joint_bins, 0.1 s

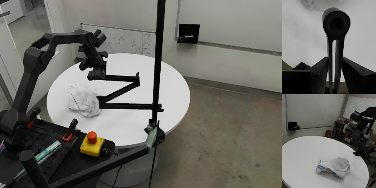R joints -10 133 112 -56 12 -113, 489 -128 244, 18 -24 -95, 97 20 13, 15. Camera -356 -614 937, 72 24 -65, 33 -95 1

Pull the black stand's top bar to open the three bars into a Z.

129 126 125 130 127 127 0
